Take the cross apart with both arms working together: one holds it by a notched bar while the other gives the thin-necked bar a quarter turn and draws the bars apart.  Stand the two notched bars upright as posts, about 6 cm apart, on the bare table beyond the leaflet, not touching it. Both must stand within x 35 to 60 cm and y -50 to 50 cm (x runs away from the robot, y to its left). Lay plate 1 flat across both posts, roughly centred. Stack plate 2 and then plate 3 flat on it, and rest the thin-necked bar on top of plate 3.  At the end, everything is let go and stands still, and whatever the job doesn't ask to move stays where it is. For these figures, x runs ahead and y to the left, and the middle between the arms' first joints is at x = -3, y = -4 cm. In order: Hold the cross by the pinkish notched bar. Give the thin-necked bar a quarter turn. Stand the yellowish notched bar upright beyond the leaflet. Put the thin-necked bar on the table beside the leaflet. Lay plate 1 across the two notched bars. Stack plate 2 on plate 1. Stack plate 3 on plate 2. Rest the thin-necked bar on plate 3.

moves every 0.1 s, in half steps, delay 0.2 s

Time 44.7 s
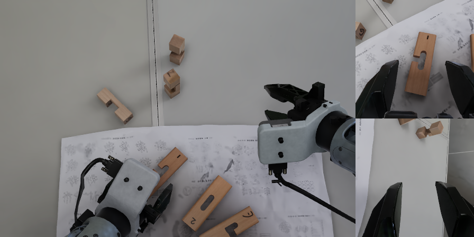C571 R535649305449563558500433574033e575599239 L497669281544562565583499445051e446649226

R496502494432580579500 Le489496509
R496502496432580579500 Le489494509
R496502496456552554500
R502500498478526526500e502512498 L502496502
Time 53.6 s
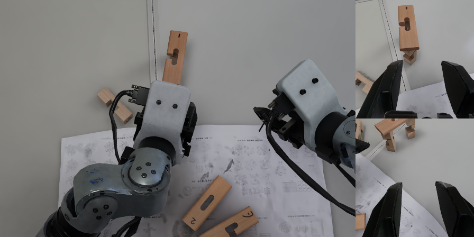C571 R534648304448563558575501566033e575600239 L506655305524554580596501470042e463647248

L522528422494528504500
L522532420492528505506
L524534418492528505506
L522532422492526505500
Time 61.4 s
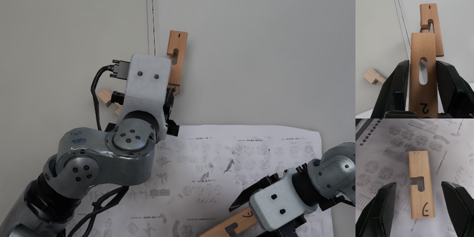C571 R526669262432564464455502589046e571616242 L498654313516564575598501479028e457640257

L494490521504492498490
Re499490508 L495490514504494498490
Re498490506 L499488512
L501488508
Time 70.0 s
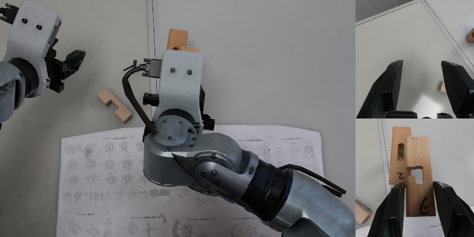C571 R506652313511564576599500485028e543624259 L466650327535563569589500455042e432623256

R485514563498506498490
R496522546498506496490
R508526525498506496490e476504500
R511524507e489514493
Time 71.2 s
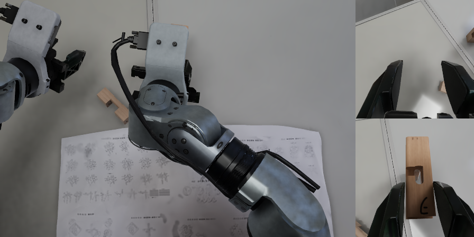C571 R502655324513564576599500483028e534622261 L466650327535563569589500455042e432623256

hold
hold
hold
hold
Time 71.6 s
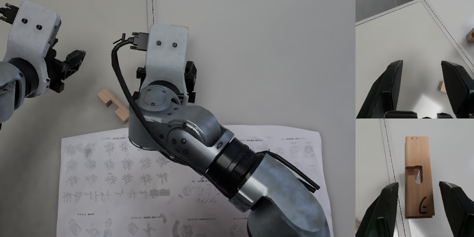C571 R502656324513564576599499483041e534622261 L466650327535563569589500455042e432623256

R497476488
R494454476500498500500
R479456467496482502500
R467468466494466502500
R462484473494458502500
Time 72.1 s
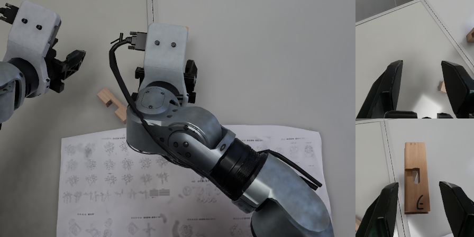C571 R502651322513563577599498485041e535622261 L466650327535563569589500455042e432623256

R460496477494456502500e512506495
R458504479496456502500e508508495
R465504483496456500500
R469506486498456498500
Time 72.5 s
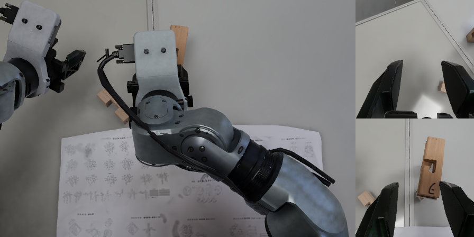C571 R496649317494566575600499508041e539621261 L466650327535563569589500455042e432623256

R467514485498456498500
R467526483498456498500
R467530483498456498500
R469542484498458498500
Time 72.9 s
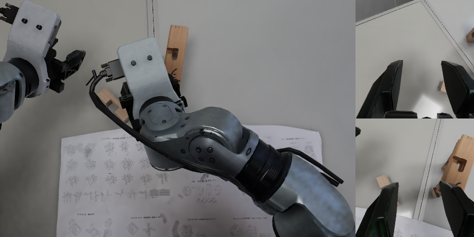C571 R490651314475567570594500534041e541621261 L466650327535563569589500455042e432623256

R475548488498464498500
R483544493498474500500
R490538497500482500500
R492532499500486500500
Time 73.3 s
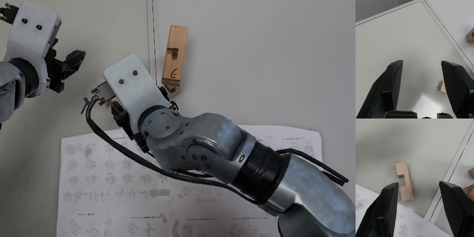C571 R484658310458568560582500557041e541620261 L466650327535563569589500455042e432623256

R494526498500488500500
R494522498498490500500
R496518500498492500500
R496518500498494500500
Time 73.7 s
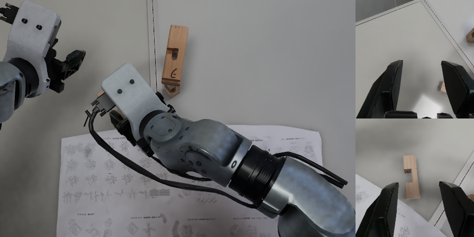C571 R482664309453568556576500565041e541621261 L466650327535563569589500455042e432623256

R496516500500494500500e494512494
R494514500500494502500
R498510504
R502502506
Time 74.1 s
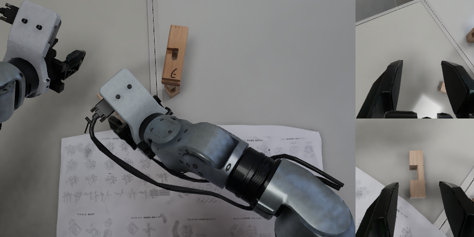C571 R481667308450569552572500569041e540622260 L466650327535563569589500455042e432623256

R502500504
hold
hold
hold
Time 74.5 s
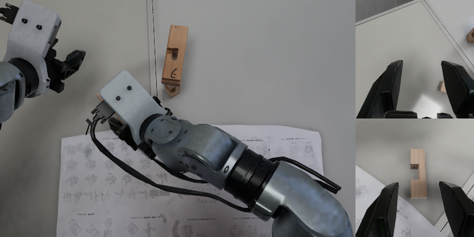C571 R481668308449569552572500570041e540623260 L466650327535563569589500455042e432623256

hold
hold
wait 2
R496512502500500500488
R494524504500498500488
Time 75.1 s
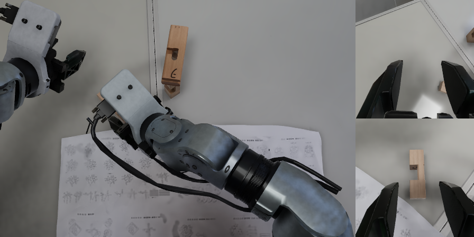C571 R481668308449568552572501569041e540623260 L466650327535563569589500455042e432623256

R496532506500498498493
R500532502
R500528500
R500524498
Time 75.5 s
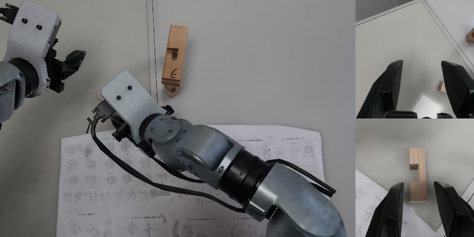C571 R480672309448568552572502570030e538624260 L466650327535563569589500455042e432623256

R498516498
R500510498
R498506498
R498504496
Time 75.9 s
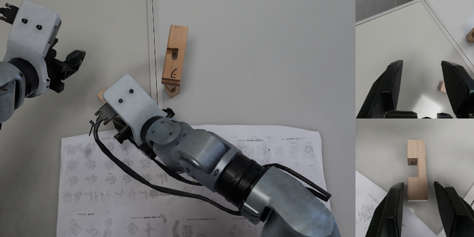C571 R481675309449569552572501569030e537626259 L466650327535563569589500455042e432623256

R498504498502498498470
R498504496500498498470
R498502498500500500481
R498502496500500500481
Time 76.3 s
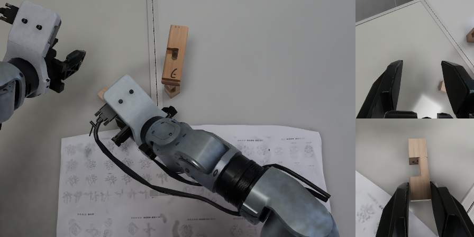C571 R481675309449568552572501570019e537626259 L466650327535563569589500455042e432623256

R498502498500500500481
R500476498500506500490
R500452498500512500490
R498412498498522502490
R496388498498528504490
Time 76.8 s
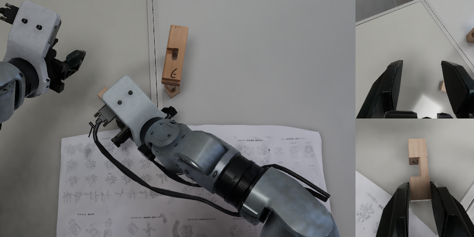C571 R481674309451569553573499568019e537625259 L466650327535563569589500455042e432623256

R510392499498534504490
R526406500498538504490
R542432503498542504490e498512494
R550448504498542504490e499518490
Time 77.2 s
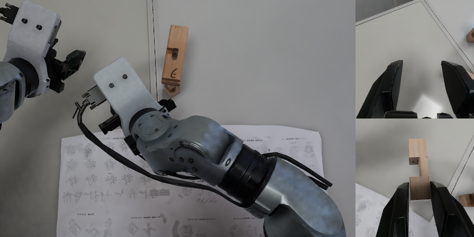C571 R482658310462569562584499554019e538623260 L466650327535563569589500455042e432623256

R563468505500542502490
R567476507500540502490
R563484505500538504490
R555486506500534504490
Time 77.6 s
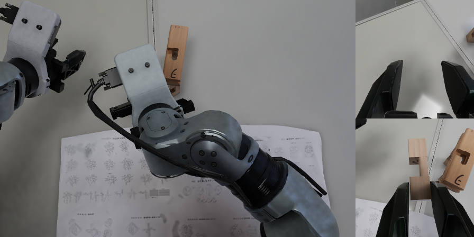C571 R492651311479569569595498530019e539625259 L466650327535563569589500455042e432623256

R544490505502528504490
R526492502502516504490
R520492502500512502490
R520492502500512502490
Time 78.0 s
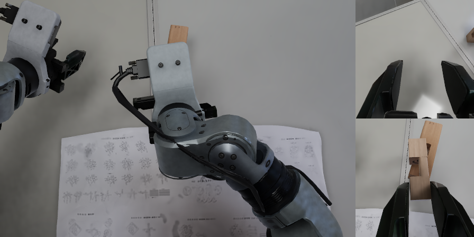C571 R502650312492569572599499512019e541628257 L466650327535563569589500455042e432623256

R520494502500512502490e496510494
R520496502500512502490e495512492
R520494502502512502490
R522494504502512500490
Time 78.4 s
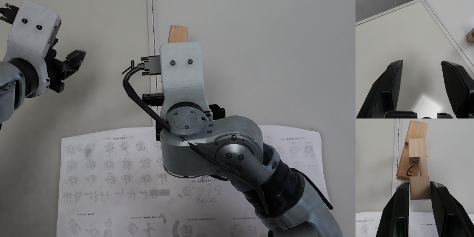C571 R505650312497569572600500505019e541629256 L466650327535563569589500455042e432623256

R518494503502510500490
R512494503502508500490
R508496501
R504496502
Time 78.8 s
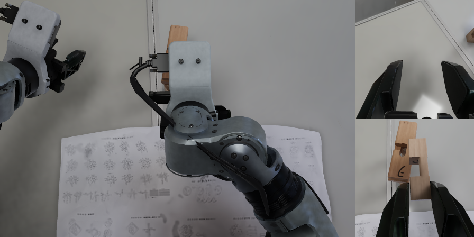C571 R508649312500569572600500499019e541630255 L466650327535563569589500455042e432623256

R502496502
R502496502
R502496502
R502496502
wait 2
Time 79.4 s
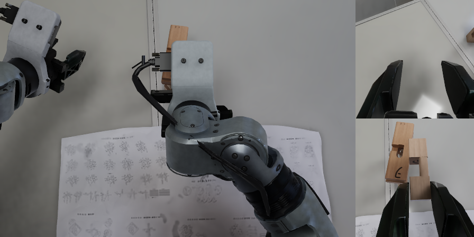C571 R508649313502569572600500497019e541630255 L466650327535563569589500455042e432623256

hold
R491500515
R482502531500502500490
R474508550500504500490
R469516561
R481522546498504498490
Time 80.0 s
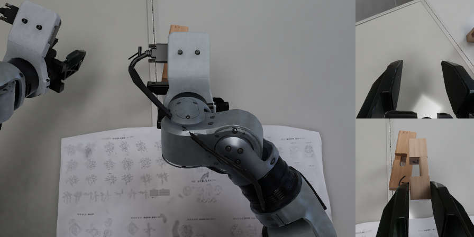C571 R507648316502568573600501497019e539628257 L466650327535563569589500455042e432623256

R496526524498504496490
R500524506
R496514502
R498510500
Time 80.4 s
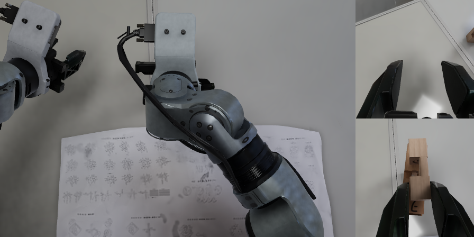C571 R504651323504568573600500494019e534624260 L466650327535563569589500455042e432623256

R498508500
R498506498
R500504498
R498502498500500500514
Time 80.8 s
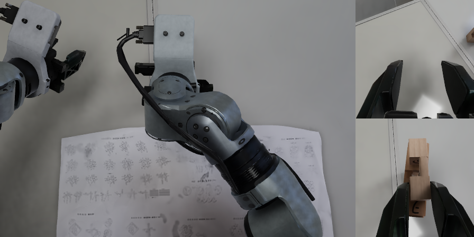C571 R503652323504568573600500494019e534624260 L466650327535563569589500455042e432623256

R496502500500500500514
R498502500500500500512
hold
hold
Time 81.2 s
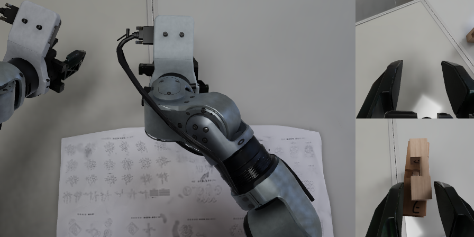C571 R503653323504568573600500494031e534624260 L466650327535563569589500455042e432623256

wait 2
R499480490
R498460480
R513452463500488502500
R530458450498478502500
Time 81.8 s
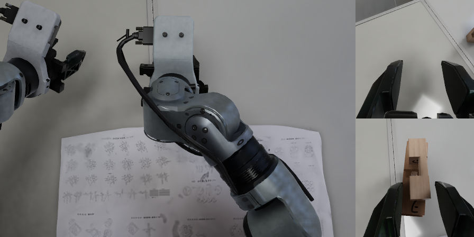C571 R504651323506568573600499493032e534625260 L466650327535563569589500455042e432623256

R525472458498478502500
R519482458500474504500
R527494462498474504500
R533496461500474504500e542520473
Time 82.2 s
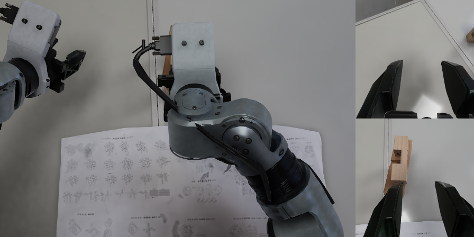C571 R509646316500568574600498502032e541626258 L466650327535563569589500455042e432623256

R512494475500480506500e517514483
R510494479500484504500
R515496483500488502500
R517500481498486502500
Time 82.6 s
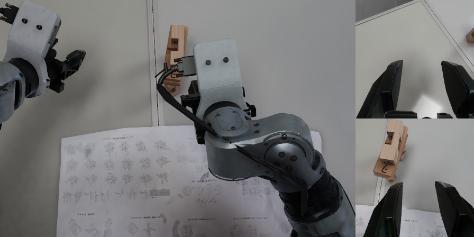C571 R515645311491568573599499513032e548629254 L466650327535563569589500455042e432623256

R513498483498488504500
R509498483498490504500
R507500483498490504500
R509500485498490502500
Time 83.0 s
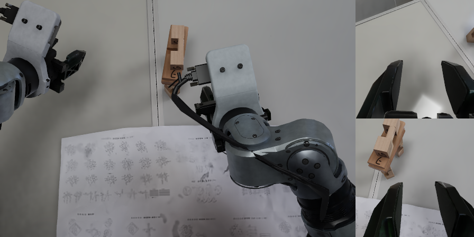C571 R518645309487568572598498519032e551629252 L466650327535563569589500455042e432623256

R511500487500490502500
R507500487498492502500
R503500492e517494493
R502500496e514492497
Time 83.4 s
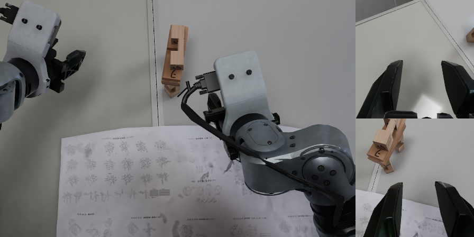C571 R520645307483568571597499524032e554629250 L466650327535563569589500455042e432623256

R496500496
R492500497
R496498496
hold
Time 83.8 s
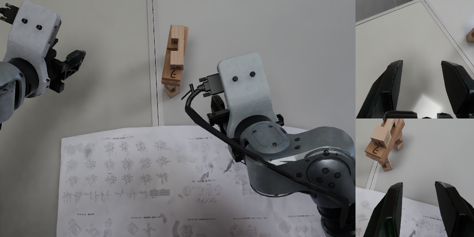C571 R521646306483568571597498525032e556628250 L466650327535563569589500455042e432623256

hold
hold
hold
hold
